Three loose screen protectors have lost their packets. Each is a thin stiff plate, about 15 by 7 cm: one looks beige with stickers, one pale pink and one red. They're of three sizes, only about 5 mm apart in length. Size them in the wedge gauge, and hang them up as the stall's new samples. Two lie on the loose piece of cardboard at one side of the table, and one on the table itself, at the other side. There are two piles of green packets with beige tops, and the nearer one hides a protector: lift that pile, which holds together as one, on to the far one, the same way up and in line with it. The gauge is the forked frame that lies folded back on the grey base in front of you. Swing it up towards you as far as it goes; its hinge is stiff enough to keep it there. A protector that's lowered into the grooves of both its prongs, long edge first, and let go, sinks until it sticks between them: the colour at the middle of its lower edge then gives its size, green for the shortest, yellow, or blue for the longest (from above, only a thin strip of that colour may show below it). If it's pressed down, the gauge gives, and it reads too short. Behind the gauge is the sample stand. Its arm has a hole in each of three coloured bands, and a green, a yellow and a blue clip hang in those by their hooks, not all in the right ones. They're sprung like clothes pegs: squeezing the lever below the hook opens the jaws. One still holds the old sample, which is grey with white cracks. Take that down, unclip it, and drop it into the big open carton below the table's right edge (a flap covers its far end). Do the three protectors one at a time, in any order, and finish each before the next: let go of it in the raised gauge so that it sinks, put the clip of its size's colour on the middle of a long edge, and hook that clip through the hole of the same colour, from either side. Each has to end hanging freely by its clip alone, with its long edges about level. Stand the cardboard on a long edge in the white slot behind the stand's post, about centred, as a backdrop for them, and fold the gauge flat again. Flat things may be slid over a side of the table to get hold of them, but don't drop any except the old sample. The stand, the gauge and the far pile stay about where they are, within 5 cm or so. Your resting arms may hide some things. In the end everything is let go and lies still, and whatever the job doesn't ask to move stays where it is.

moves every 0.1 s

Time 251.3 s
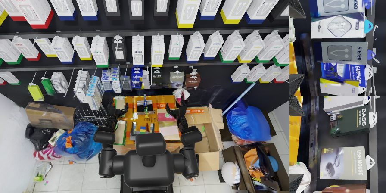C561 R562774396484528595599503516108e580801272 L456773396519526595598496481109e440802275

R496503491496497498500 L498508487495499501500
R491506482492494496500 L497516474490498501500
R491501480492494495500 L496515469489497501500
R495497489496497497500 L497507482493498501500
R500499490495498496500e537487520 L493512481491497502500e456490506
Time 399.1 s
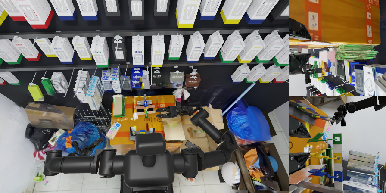C561 R525782371404526500500500600032e631752296 L417815328575501566503400498031e376729273

L504506504
L504506503499498498500
L503506504499498498500
L503505504499498498500
L502503503
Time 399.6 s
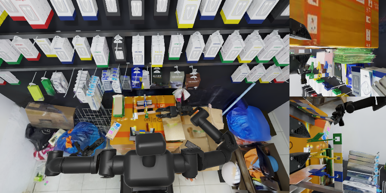C561 R525782371404526500500500600032e631752296 L419817329573500568500400500031e376732273

L502501502
hold
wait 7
L505499505
L509499509
L506498507
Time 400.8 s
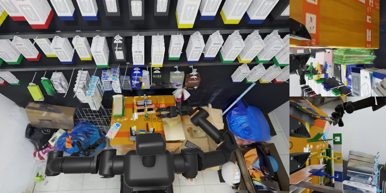C561 R525782371404526500500500600032e631752296 L421818332573500568500400500031e376733273

L506499507
L507500508
L507498508
L504498505
L504499504
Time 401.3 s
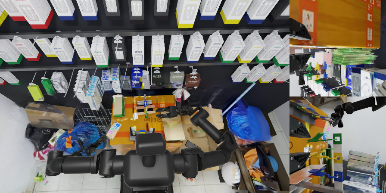C561 R525782371404526500500500600032e631752296 L424818334573500568500400500031e376733273

L504500505
L505499506
L505499506
L504499505
L502499503501501500468
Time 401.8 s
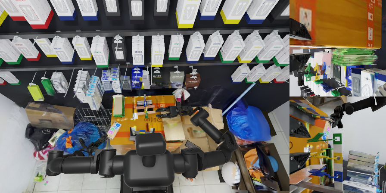C561 R525782371404526500500500600032e631752296 L426818337573500568500400500027e376734273

L500499501500501500468
L500500500500500500478
L499500500
hold
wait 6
L500482499503502502499
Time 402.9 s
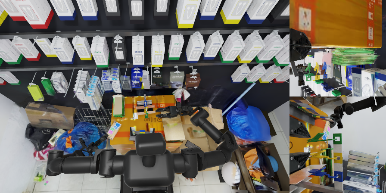C561 R525782371404526500500500600032e631752296 L427816337574499568500400499002e376732273

L500464497505505504499
L501455497506506504499
L502455498507505504499
L508456502510507506499
L513457505511510507499
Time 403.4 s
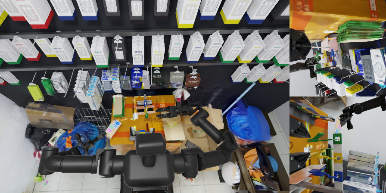C561 R525782371404526500500500600032e631752296 L427797335580498560507401488002e377715274

L518461510513511507499
L520466512514511508499
L523470513514511508499
L522471513514511508499
L523473511514511508499
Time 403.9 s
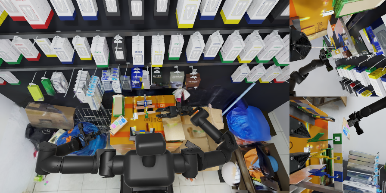C561 R525782371404526500500500600032e631752296 L438781340590497543515408463002e379706274

L524476510514511508499
L526480509514512508499
L526482509514512508499
L527484508514511508499
L529487507514511508499
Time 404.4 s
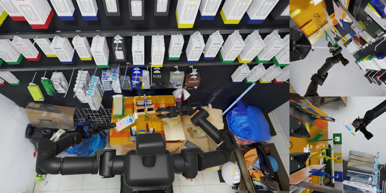C561 R525782371404526500500500600032e631752296 L452772344598504521517425436002e380704275

L530490506515511507499
L530491505514511507499
L530492505514512507499
L530492505514512508499e495521503
L530493505514511507499
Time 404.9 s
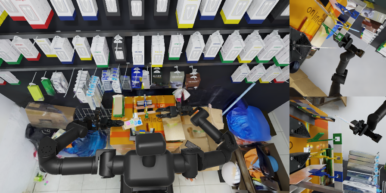C561 R525782371404526500500500600032e631752296 L467770345599515503511445417002e378712277

L530491505515511507499
L530492505514511507499
L528491505513511507499
L518492504509507504499
L515493504508505502499
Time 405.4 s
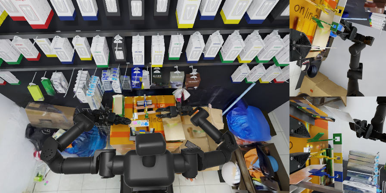C561 R525782371404526500500500600032e631752296 L479768346596527491501463407002e377728281

L516498503508505504499
L517495503508506503499
L512494503506504502499
L508497501504502501499
L504504499503501501499
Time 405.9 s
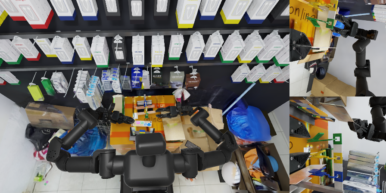C561 R525782371404526500500500600032e631752296 L484767347594532487496472404002e378741284

L503506498
L503507498501501500499
L503507499
L503505498501501500499
L502503499
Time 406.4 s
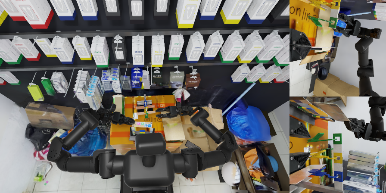C561 R525782371404526500500500600032e631752296 L485771346593533486495474404002e378743284

hold
hold
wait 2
L501502499
L501505498
L501507497
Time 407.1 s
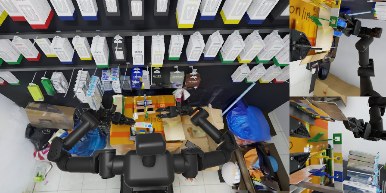C561 R525782371404526500500500600032e631752296 L486771346594533486495474403002e379743284

L500508497
L500508498
L499508498
L499505499
L499506499
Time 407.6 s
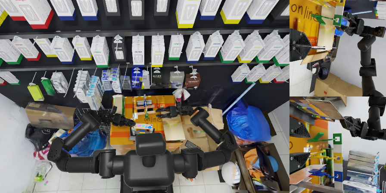C561 R525782371404526500500500600032e631752296 L486775344593533486494474404002e378743283

L499507499
L499508498
L499506499
L499506500
L499507500
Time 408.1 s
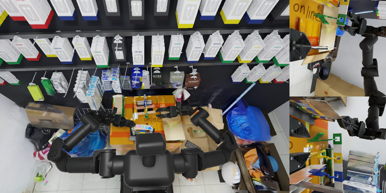C561 R525782371404526500500500600032e631752296 L486778344593533486494474404002e378743283

L499508499
L499506499
L499503500
hold
hold
hold
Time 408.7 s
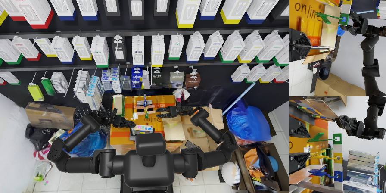C561 R525782371404526500500500600032e631752296 L486780343593533486494474404002e378743282

L499500501500500501521
L499500501500500501521
L500500500500500500517
L500500500500500500506
hold
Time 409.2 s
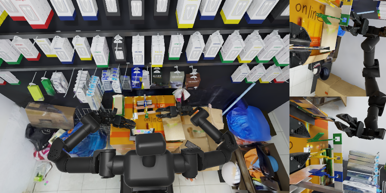C561 R525782371404526500500500600032e631752296 L485780343593533486495474404021e378743282

hold
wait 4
L495498500
L490496501
L488496502
L488496502
